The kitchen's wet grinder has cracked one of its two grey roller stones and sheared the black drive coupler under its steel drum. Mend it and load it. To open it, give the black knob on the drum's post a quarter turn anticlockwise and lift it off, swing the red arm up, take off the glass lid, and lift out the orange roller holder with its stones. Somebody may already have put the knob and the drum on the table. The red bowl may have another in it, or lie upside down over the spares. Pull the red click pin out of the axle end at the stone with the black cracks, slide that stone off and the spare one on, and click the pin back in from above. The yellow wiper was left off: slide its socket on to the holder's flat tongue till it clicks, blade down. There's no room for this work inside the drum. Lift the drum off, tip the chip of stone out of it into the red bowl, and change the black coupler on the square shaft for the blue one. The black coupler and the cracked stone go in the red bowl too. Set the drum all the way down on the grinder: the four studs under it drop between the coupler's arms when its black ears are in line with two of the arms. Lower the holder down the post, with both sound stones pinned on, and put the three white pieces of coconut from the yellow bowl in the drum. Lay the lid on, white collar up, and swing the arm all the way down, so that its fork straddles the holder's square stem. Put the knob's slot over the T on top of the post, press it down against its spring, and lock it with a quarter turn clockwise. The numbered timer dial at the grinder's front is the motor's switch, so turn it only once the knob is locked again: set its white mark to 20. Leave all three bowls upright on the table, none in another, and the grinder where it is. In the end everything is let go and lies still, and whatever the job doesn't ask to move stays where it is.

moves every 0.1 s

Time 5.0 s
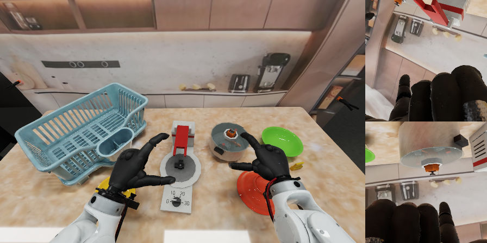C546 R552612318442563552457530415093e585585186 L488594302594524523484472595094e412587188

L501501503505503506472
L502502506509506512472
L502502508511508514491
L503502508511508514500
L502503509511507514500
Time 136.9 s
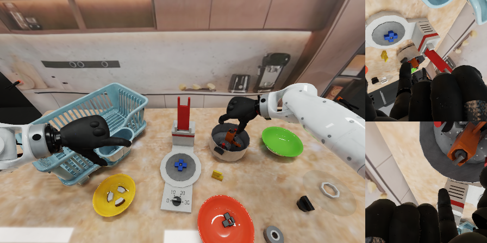C546 R552612353494600496573501431058e594555253 L448595312530595497573479566064e375537221

R508506502500498497500
R507505502
R502503501
hold
hold
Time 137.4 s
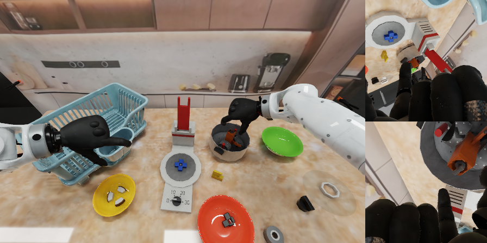C546 R554614353496600495573500432058e593554254 L448595312530595497573479566064e375537221

hold
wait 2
R498510501501498500489
R497517501501498500489
R498519500499499500500
R499514500499499500500
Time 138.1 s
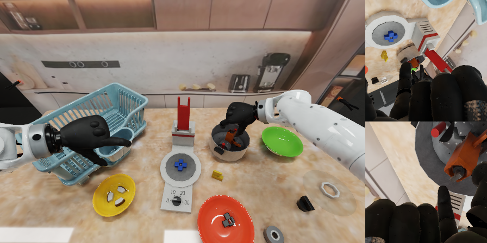C546 R553620354496600496575500434049e591555255 L448595312530595497573479566064e375537221

R500511500
R500509500
R500509500
R500509499e499497503
R501508499e500496503
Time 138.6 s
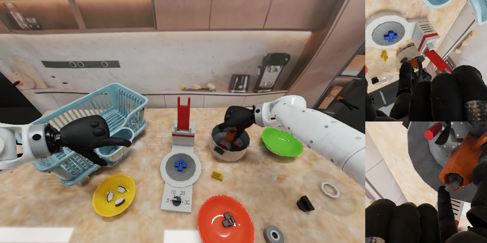C546 R552624354495600496575501434049e589555257 L448595312530595497573479566064e375537221

R503508500
R503506500
R500503500
hold
hold
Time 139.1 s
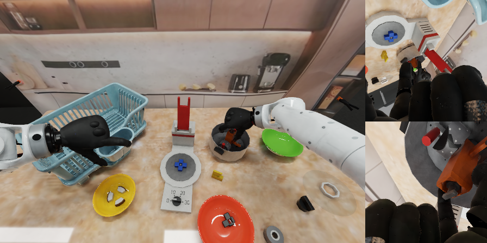C546 R553626354496600496575500434049e588555257 L448595312530595497573479566064e375537221

hold
hold
R500500500500500500460
R500500500500500500460
R500500500500500500487
R500500500500500500487
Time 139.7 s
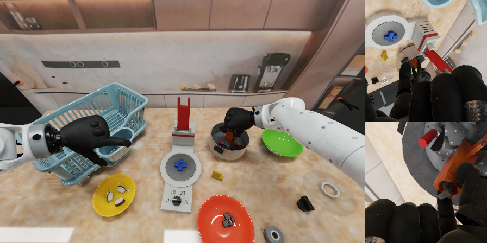C546 R553626354496600496575500434026e588555257 L448595312530595497573479566064e375537221

R500500500500500500487
hold
hold
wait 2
L514505501499498500468
L528511502498496500468
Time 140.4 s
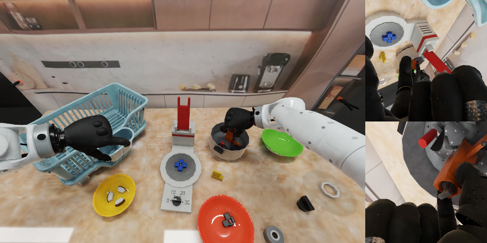C546 R553626354496600496575500434026e588555257 L450596313529596497571480567046e375538222

L537513499496497499490
L525509499497498499500
L524509500498497499500
L529512501497496499500
L537513499496497499500
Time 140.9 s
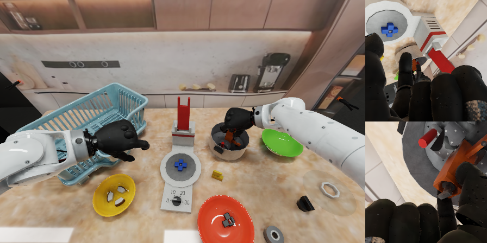C546 R553626354496600496575500434026e588555257 L467602314531595494566483573033e380546229

L525509500498497499500
L525509500498497499500
L529513501497496500500
L535514500496496499500
L523510500497497499500
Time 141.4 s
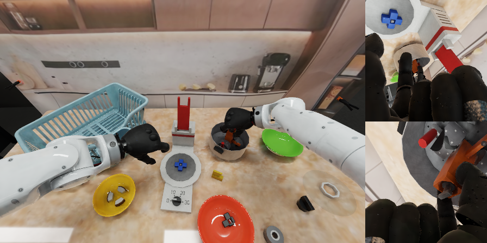C546 R553626354496600496575500434026e588555257 L481607314532594492561486578033e386554237

L523510500497497499500
L528513502497496500500
L535514500497496499500e524525512
L522510501498497500500e517519506
L522509501497497499500
